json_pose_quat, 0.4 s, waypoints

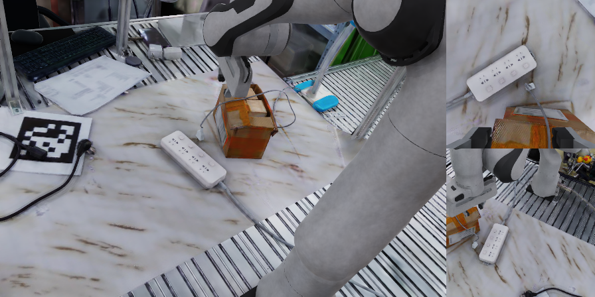R 488 -117 241, 1 0 -100, 94 -34 1, 50. Camera -90 470 815, 47 -54 -69, -56 -79 24
{"arm": {"position": [0.488, -0.117, 0.241], "rotation": [0.001, 0.820, 0.573, 0.005], "gripper": 0.050}}

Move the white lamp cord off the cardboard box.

{"arm": {"position": [0.522, -0.141, 0.164], "rotation": [-0.002, 0.778, 0.628, 0.001]}}
